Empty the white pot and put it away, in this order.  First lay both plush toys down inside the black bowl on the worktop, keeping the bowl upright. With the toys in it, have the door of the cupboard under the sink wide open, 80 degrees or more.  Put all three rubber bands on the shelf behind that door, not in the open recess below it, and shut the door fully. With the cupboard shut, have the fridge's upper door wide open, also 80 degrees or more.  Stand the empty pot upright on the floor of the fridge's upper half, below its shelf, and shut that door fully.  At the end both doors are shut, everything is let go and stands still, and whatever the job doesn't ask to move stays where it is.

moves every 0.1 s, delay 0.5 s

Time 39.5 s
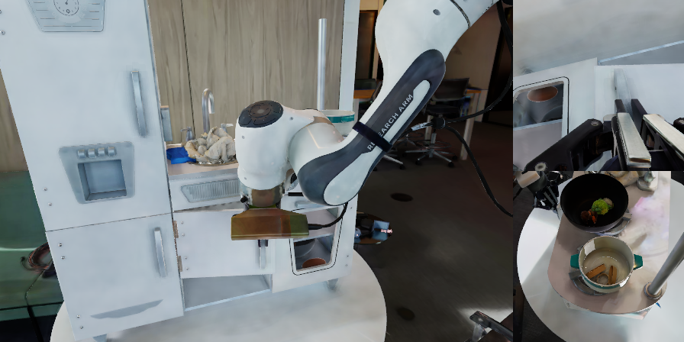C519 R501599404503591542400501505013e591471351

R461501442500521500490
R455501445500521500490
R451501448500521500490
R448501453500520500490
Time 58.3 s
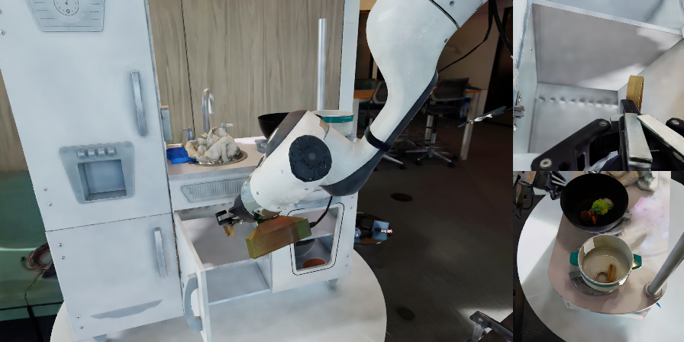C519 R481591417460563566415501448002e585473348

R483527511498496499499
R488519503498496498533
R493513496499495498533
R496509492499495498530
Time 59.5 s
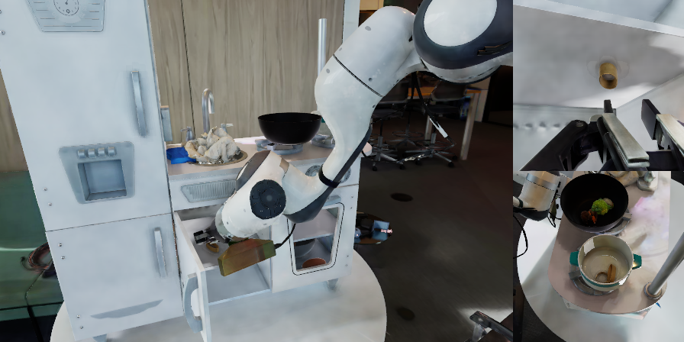C519 R466611433458562567415499447034e571494365

R501499499
R501499500
R501498500
R501498500
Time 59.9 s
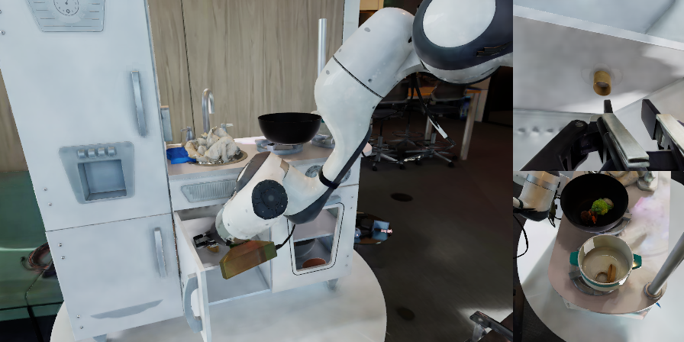C519 R466612431457563564417500444034e571494365

R501498500
R501498500
R501498500
R501498500
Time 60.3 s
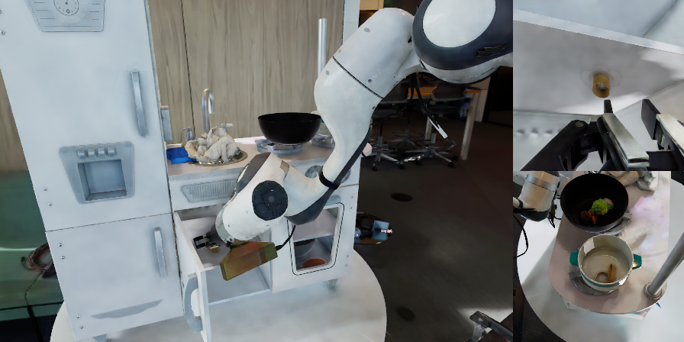C519 R466613431457563564417500444034e571494365

R501498500
R504493495
R508488490
R514480482
R518473475
R525464466
R531457459
R537451457498502500500
R543447458497503499500
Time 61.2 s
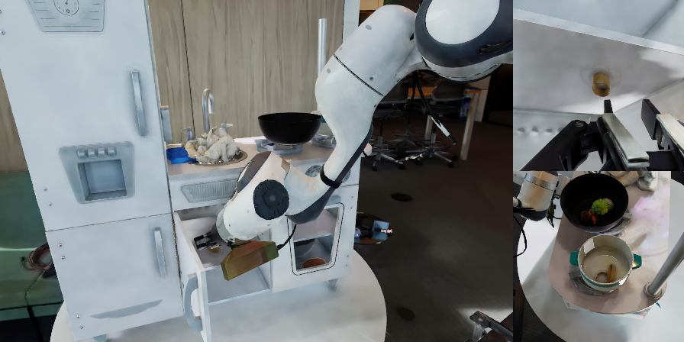C519 R467611429457563564418501443034e572491363

R546444465495502497500
R548444473494501495500
R548448484493501494500
R546453493492501494500
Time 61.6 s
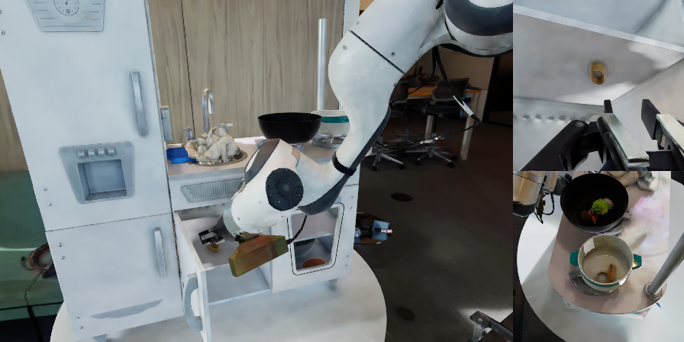C519 R472603421456563564418501442034e577483357

R541461498493500494500
R535468500493499494500
R530474500494499494500
R527477500494499494500
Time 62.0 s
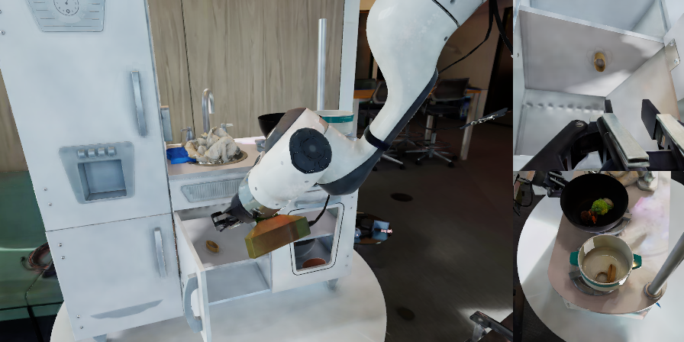C519 R482587411458568561417499444034e587470345

R526478500495499494500
R526478501495498494500
R527476501494498494500
R529475501494498494500
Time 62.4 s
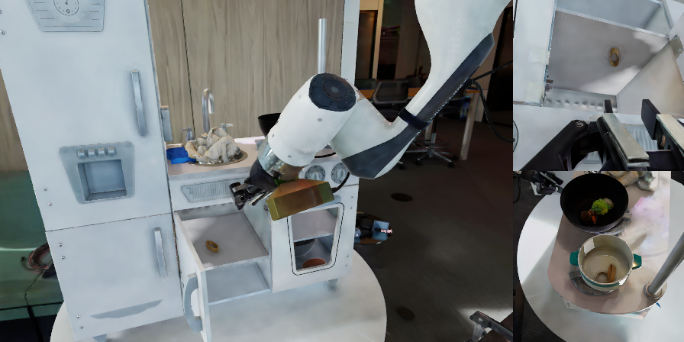C519 R493574410462574556416499445034e598463335

R531472500493498493500
R534470498492499491500
R539462498490498490500
R544456498488497489500
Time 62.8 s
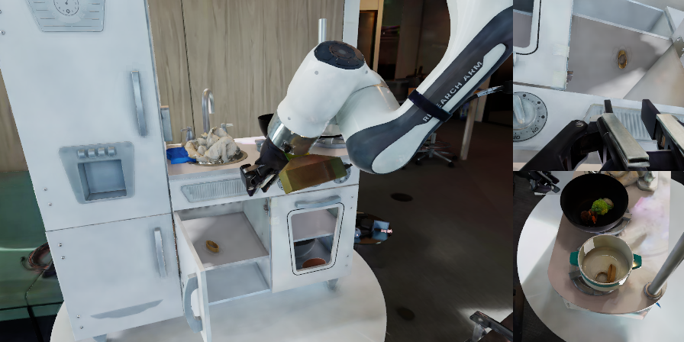C519 R500566411466580550416498445034e605460326

R546451502487496488500
R545449505486494488500
R542453514487490487500
R539457521488486486500
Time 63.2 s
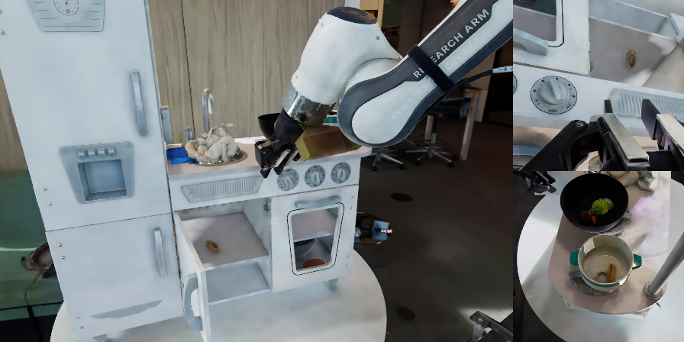C519 R508557413469584545416498446034e612459319

R534467534490481486500
R530474543492477486500
R523486554494472486500
R517494562496469485500
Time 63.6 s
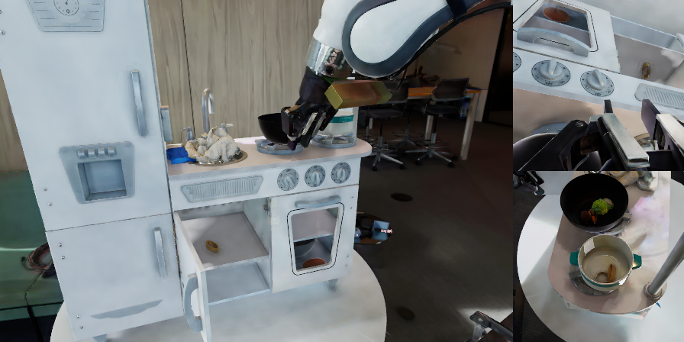C519 R525540416479592534417501444034e622459313

R512502567497467485500
R508506570498467486500
R507508572499466486500
R508507573499466487500
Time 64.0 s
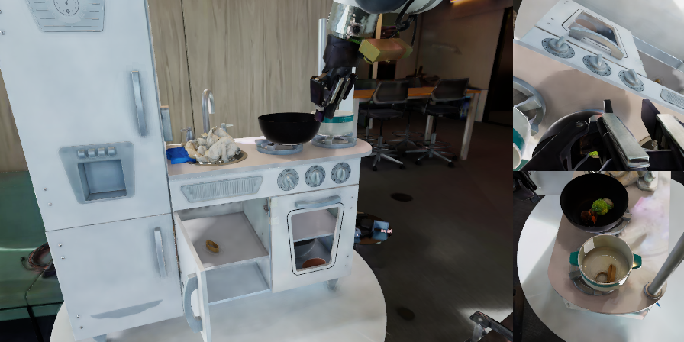C519 R540529427485596525430508429034e623459316

R510507574499466487500
R510506575499466487500
R509507570499468488500
R506507566499470489500
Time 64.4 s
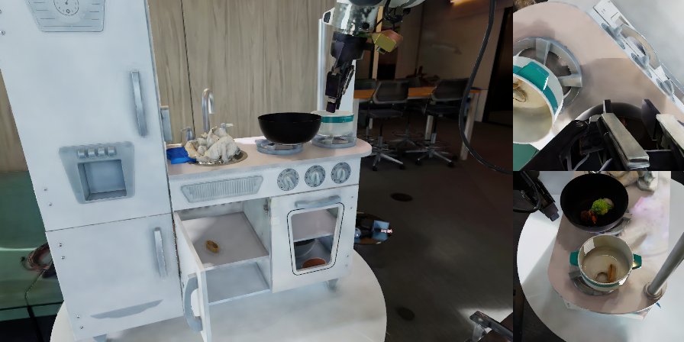C519 R547528443489597523453515413034e617459325

R502508553498475492500
R499508543498480493500
R495508528497487496500
R492507517497492498500
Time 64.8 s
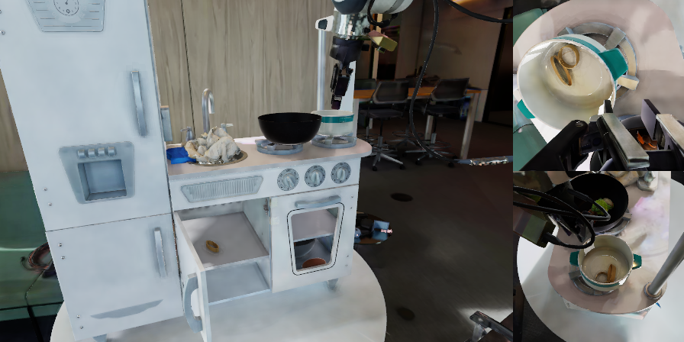C519 R554528463494597523486522403034e607462337

R491507509497495499500
R491507505497496500500
R492507503496497500500
R492508503496497500500
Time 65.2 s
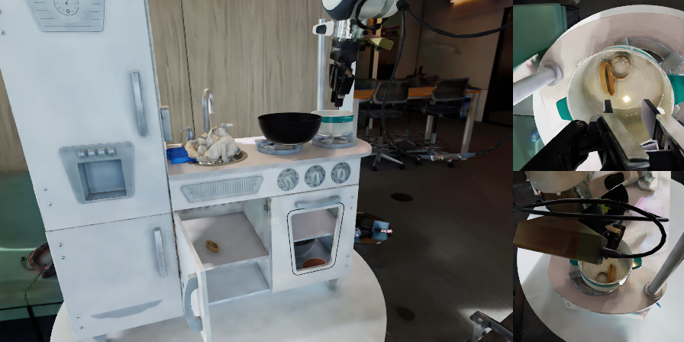C519 R558529477497597523509524403034e601467348

R493507504497498500500
R495505505
R497502503
R499499501
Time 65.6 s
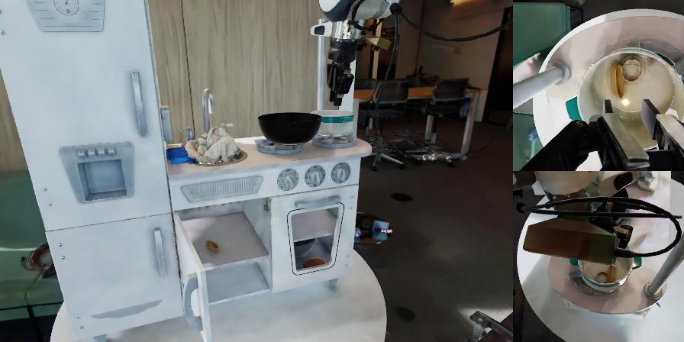C519 R558529479498597523513524404034e600468350

R500498499
R500498498
R500499498
R500499498
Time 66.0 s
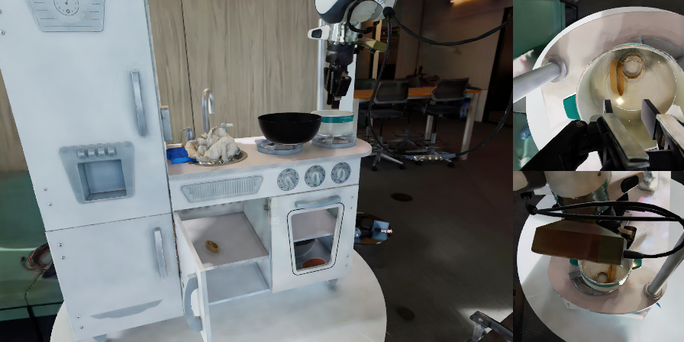C519 R556531480497598520515521403034e598470353

R501500498
R501500498
R501500498
R501500498
